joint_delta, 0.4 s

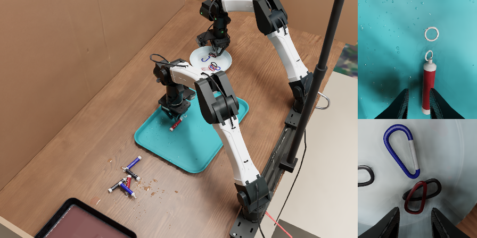R joints -20 137 112 -66 0 -67, 432 -410 28, -1 0 -100, 73 -69 0, 34. L joints -29 135 111 -66 -1 67, 401 30 35, 1 0 -100, -99 11 -1, 22. Camera -74 849 1120, 32 -57 -76, -87 -49 0

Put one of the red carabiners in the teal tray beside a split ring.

R500506486517501496501 L536421502447505387506
